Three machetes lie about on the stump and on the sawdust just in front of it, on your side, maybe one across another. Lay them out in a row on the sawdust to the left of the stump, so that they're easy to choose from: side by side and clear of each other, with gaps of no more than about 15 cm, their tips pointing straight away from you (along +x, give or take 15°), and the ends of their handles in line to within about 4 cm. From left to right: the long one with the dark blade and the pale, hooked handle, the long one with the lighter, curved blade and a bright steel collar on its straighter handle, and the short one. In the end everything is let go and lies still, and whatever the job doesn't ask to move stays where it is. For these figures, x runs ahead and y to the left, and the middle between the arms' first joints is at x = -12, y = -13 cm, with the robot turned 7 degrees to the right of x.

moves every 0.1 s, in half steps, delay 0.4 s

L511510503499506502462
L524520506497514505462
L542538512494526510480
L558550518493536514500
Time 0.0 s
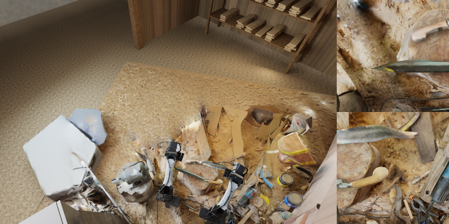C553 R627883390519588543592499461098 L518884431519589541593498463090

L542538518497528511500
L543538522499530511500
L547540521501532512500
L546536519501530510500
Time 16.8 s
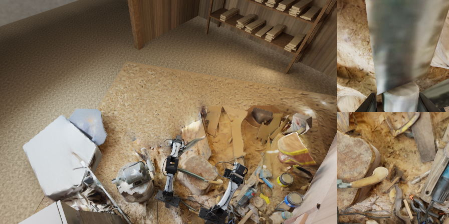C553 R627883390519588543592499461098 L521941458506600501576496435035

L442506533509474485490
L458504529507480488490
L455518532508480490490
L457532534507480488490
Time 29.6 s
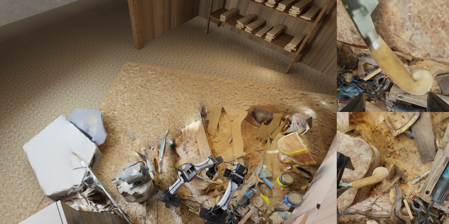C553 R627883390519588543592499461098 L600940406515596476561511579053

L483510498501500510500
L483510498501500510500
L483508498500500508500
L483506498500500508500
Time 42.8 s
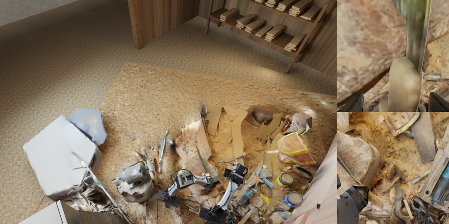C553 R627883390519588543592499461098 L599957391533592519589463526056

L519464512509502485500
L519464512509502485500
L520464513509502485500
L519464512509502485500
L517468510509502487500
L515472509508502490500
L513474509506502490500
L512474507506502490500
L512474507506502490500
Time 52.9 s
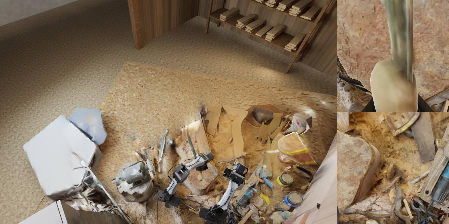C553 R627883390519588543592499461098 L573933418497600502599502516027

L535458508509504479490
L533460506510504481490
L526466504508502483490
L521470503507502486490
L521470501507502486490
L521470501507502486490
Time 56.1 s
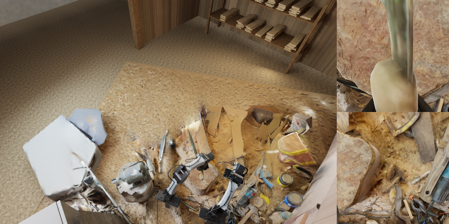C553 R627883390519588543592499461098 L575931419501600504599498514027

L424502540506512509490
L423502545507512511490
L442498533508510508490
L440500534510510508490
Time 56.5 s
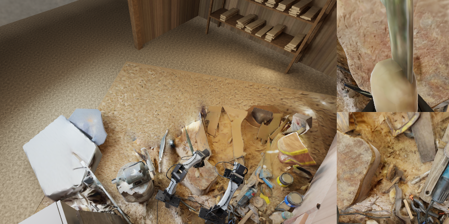C553 R627883390519588543592499461098 L563932427498600503599502513027

L437502535509512510490
L425504540507512511490
L441498536508508508490
L438502539509508510490
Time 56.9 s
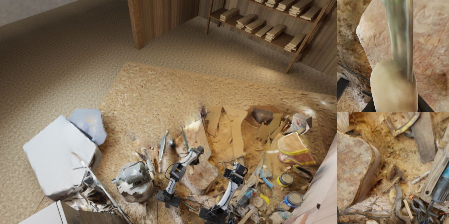C553 R627883390519588543592499461098 L553934432493600502599507510027

L437506537509510510490
L428510543507512513490
L441508536509510510490
L438508541507508513490
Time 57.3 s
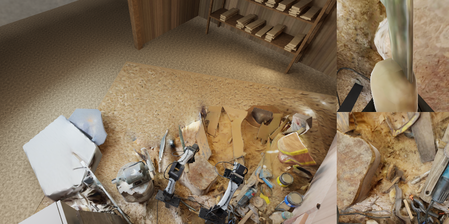C553 R627883390519588543592499461098 L544935437489599503599510509027

L438514541507510513490
L429518547505512513490
L442518540505508513490
L440522540504508516490
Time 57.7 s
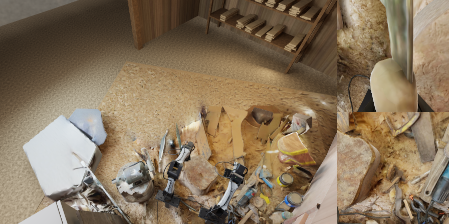C553 R627883390519588543592499461098 L533936443485599504599515505027

L439524542504510516490
L428524551504510516490
L443518545507506511490
L440516548507506513490
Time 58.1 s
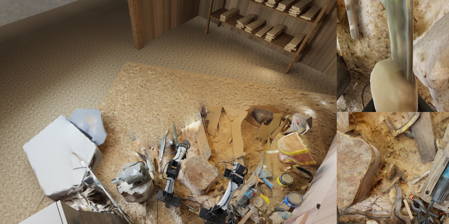C553 R627883390519588543592499461098 L523938448480598505598519502027

L442514554509510512490
L431518563510510514490
L446512555509508512490
L442514556512506514490
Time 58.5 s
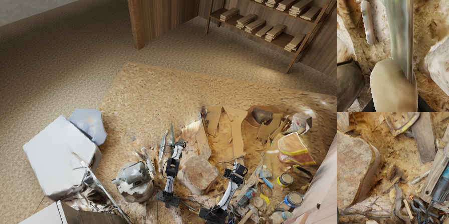C553 R627883390519588543592499461098 L514941452476597504597524500027

L443516558514508513490
L431524563514508513490
L446518555513506511490
L443524554514506513490
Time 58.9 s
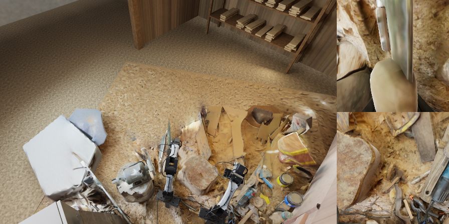C553 R627883390519588543592499461098 L504944457471596504596529495027

L443528554514508513490
L434538558514508515490
L446532547512504514490
L444540541512504514490
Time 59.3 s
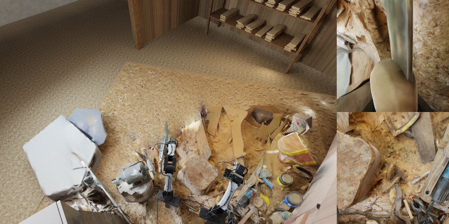C553 R627883390519588543592499461098 L495948461468594504594533494027

L444546539512506514490
L438558541514506515490
L451550533511504512490
L450554529512504514490
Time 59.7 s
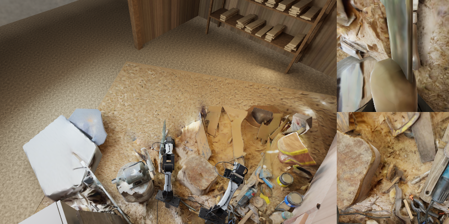C553 R627883390519588543592499461098 L487954465463593506592537491027

L450556531514504513490
L445566535516504514490
L454552530515502511490
L452552529516502513490
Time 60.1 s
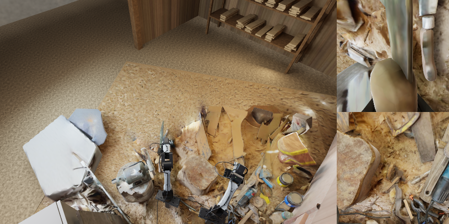C553 R627883390519588543592499461098 L479962467460591507590541488027

L450554531516504513490
L445564537518504514490
L456550530518502512490
L455554526516502513490
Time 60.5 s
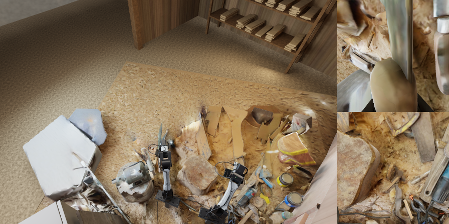C553 R627883390519588543592499461098 L472971468457590508589544486027

L454554528518502512490
L449562536520502513490
L456568530518502512490
L466562527517500510490
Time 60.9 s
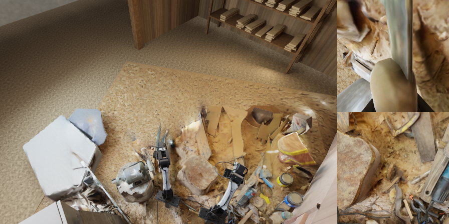C553 R627883390519588543592499461098 L466981468454588510587547484027

L477550531519500510490
L487524536520500507490
L489516536520500507490
L491518529516498506490
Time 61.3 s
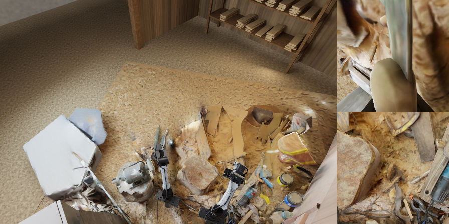C553 R627883390519588543592499461098 L460993468451587511585550482027

L490522527516498506490
L492520525514498505490
L494520518511498503490
L494520516509498504490
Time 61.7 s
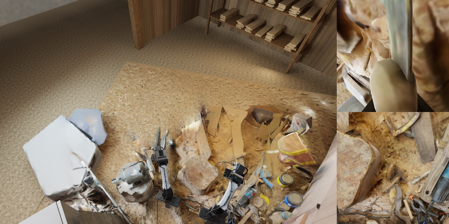C553 R627883390519588543592499461098 L459998470450585514584552483027

L495522512509498504490
L496524509507498502490
L497522505505498503490
L497516505
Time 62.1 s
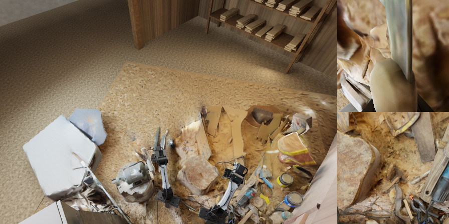C553 R627883390519588543592499461098 L458999472450585516584553484027

L498514500
L498512499
L498512499
L498512499
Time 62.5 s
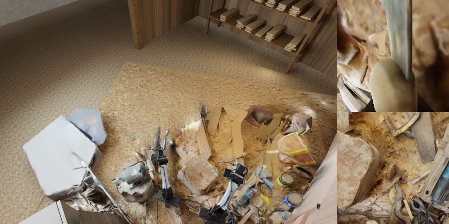C553 R627883390519588543592499461098 L458999473449584518583553485027

L498512499
L498512499
L498510499
L500508498
L500504498
L501502496
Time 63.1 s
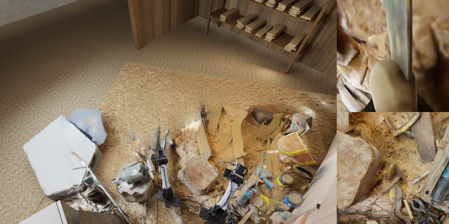C553 R627883390519588543592499461098 L458999473449584518583554486027

L501502496
L501502496
L501502496
L501502496
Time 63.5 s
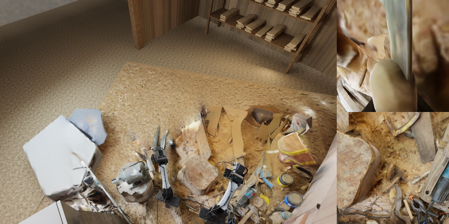C553 R627883390519588543592499461098 L458999473448584519583554487027

L501502496
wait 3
L501502498500500500520
L501502498500500500520
L501502498500500500518
L503502497
L507506496
L509506496499502494500
L520490491499502494500
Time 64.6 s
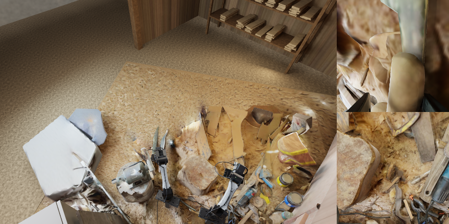C553 R627883390519588543592499461098 L457999473446582519582556487045

L531472486499502494500
L552438476499504494500
L567400479502504493500
L584374481506512490500
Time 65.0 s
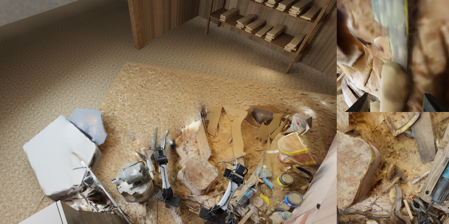C553 R627883390519588543592499461098 L457999473446582519582556488046

L593372474507518486500
L596386457501522481500
L600400448497526478500
L605408442494528477500
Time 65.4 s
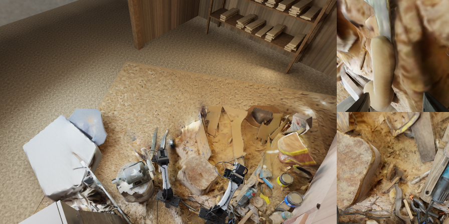C553 R627883390519588543592499461098 L465993468447583519581556484046

L610410437492532475500
L613418426489536474500
L613426416487540474500
L601450412483540475500
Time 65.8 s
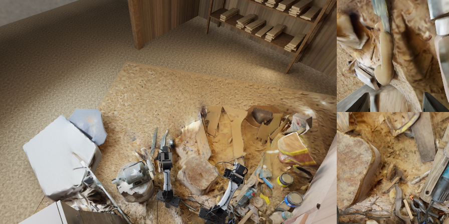C553 R627883390519588543592499461098 L478974463453584528581553476046

L591468413481538476500
L582480415480536478500
L557492434481528482500
L555494432481528482500
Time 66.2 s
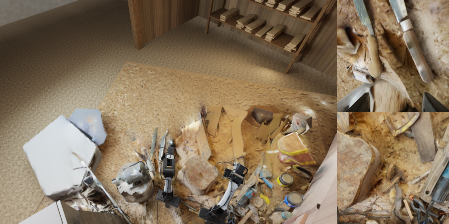C553 R627883390519588543592499461098 L494959454466587535580546462046

L562498426481534482500
L566498419481536482500
L571498414482540480500
L568502412480540478500
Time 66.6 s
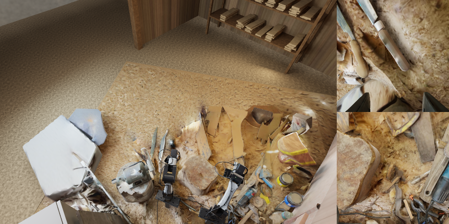C553 R627883390519588543592499461098 L502955446476591535576540449046

L561506416481536480500
L563506414479538481500
L566506409479540481500
L560506412481536480500
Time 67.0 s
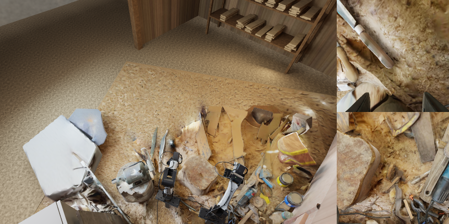C553 R627883390519588543592499461098 L511954434487594532567532434046

L560506410479538481500
L561508408478538479500
L556508413479536481500
L559506407477538481500
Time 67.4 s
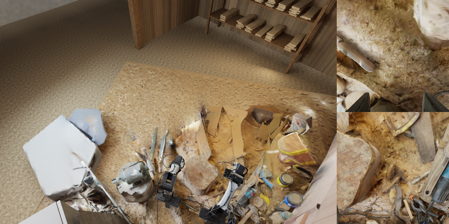C553 R627883390519588543592499461098 L519955424497596528556525421046

L561504406477538481500
L555504410479536481500
L554506406477536481500
L556506403475536482500
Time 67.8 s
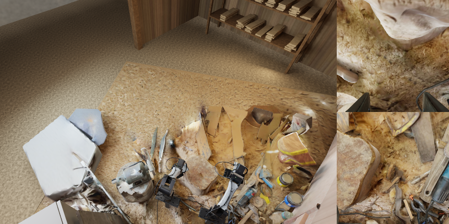C553 R627883390519588543592499461098 L526955415507597522543517411046

L551504409477534481500
L552504404475534482500
L551502402475534482500
L547502410475532484500
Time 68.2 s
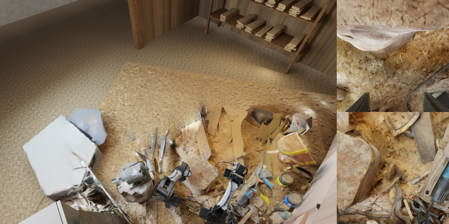C553 R627883390519588543592499461098 L534956404515598515527510404046

L548504405475532482500
L550504405475532482500
L549504409475530484500
L551510411475528484500
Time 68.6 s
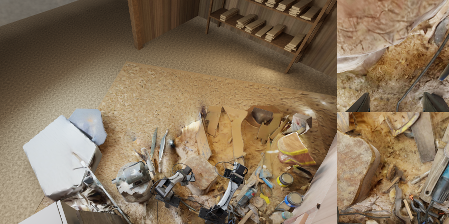C553 R627883390519588543592499461098 L541956395522597506510504401046

L549520409475526484500
L548526405473528484500
L546536406476526486500
L546542414476522486500
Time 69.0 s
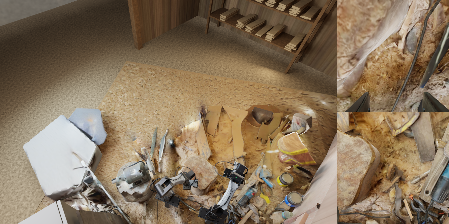C553 R627883390519588543592499461098 L549958383527596496492498400046

L545546416478520485500
L536530437480512487500
L535534444482508486500
L533544444484508487500
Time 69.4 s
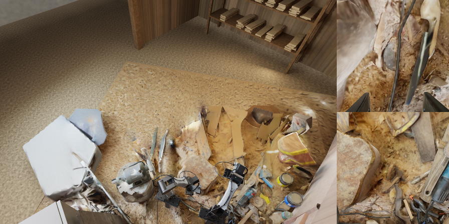C553 R627883390519588543592499461098 L554964373528595486478492403046

L527560437483508492500
L521544445483508492500
L527540452484504487500
L531542451486504487500
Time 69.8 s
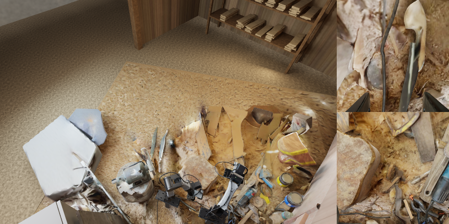C553 R627883390519588543592499461098 L558972366529594482472490404046

L524554447485506491500
L517538452486504493500
L517526463487502491500
L520520466489502488500
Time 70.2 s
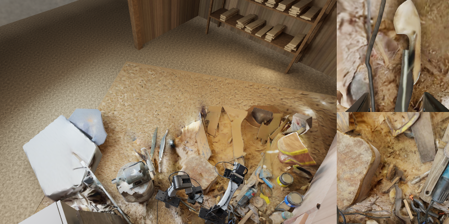C553 R627883390519588543592499461098 L560984359528594478468488406046

L511524468488502493500
L505522470488502495500
L506514474490502494500
L504510476491502496500
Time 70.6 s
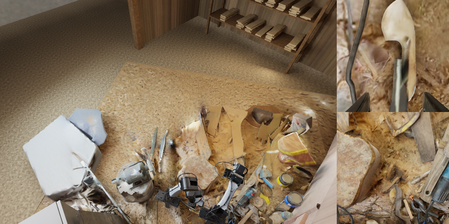C553 R627883390519588543592499461098 L561991355529593477467487407046

L500510475491502498500
L497512478491502498500
L495512479492502500500
L495512479490502501500
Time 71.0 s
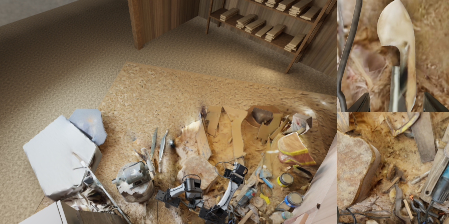C553 R627883390519588543592499461098 L562994353531592476466487407046

L495506481490502501500
L496502483490502501500
L497498482492502500500
L496498483490502501500
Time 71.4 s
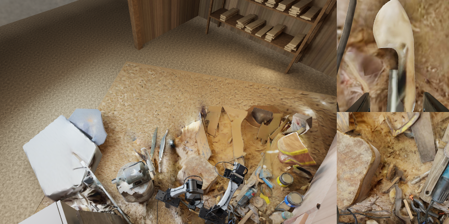C553 R627883390519588543592499461098 L561997352531592476466487407046

L494498483490502502500
L490500486490502502500
L490500484490504502500
L490500484491504504500
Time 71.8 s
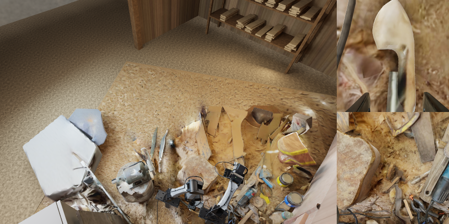C553 R627883390519588543592499461098 L562997352533592476466488407046

L489500482491504504500
L487500483491504504500
L488500485491504504500
L488500485491504504500
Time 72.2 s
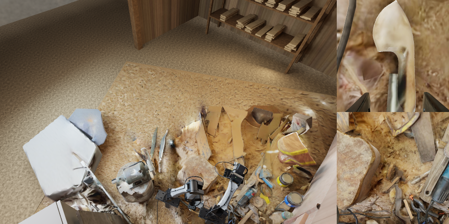C553 R627883390519588543592499461098 L562997352533591476467488407046

L488500485491504504500
L494514475491504504500
L499526465491504504500
L505538462491502504500
L509534463492502502500
L511526470492500500500
L510520475492500500500
L505518480492500500500
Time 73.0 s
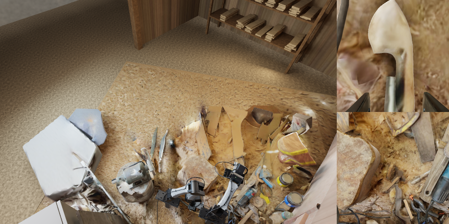C553 R627883390519588543592499461098 L563999349531592476466487407046

L501516481490500502500
L496510483490502502500
L495510481490502502500
L495512481492502502500
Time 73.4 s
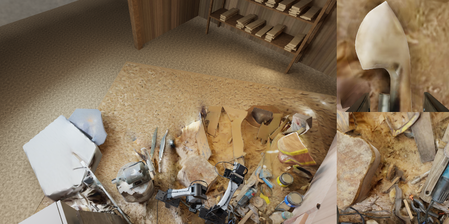C553 R627883390519588543592499461098 L565999347532592476466488407046

L495516479493504504500
L493512481493504504500
L494506483491502504500
L488504486491502504500
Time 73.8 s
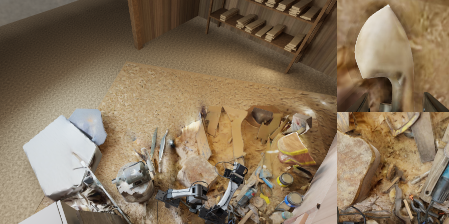C553 R627883390519588543592499461098 L566999346533591476467488407046

L486504487491502504500
L484504487491502504500
L484504486491504506500
L482504486491504506500
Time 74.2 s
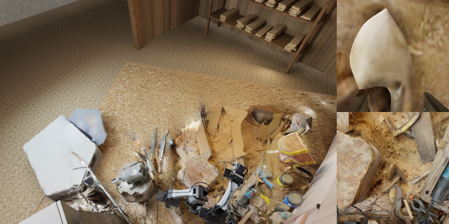C553 R627883390519588543592499461098 L567999346533591476466488407046

L482504486491504506500
L482504486491504506500
L481504484491504506500
L481504484491504506500
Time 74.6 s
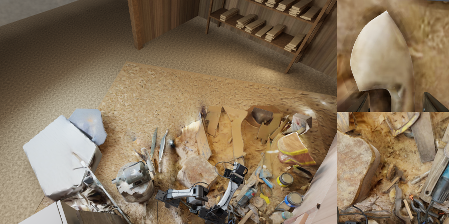C553 R627883390519588543592499461098 L568999346534591476466488407046

L482504486491504506500
L482504486492504508500
L482502486492504508500
L482504486492504508500
L480504487492504508500
L480502487492504508500
L480502485492504508500
L480504485492504508460
L480504487492504508460
L482502488493504506474
L491502498497500503480
L491502498497500503480
L491502498497502503480
L485486508
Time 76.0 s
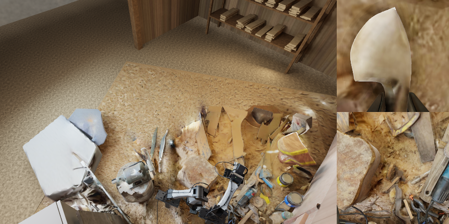C553 R627883390519588543592499461098 L567999344532591473465485407021

L482470517
L476438535
L472410544
L472386542494508501490
L479374532493514498490
L482368517489520499490
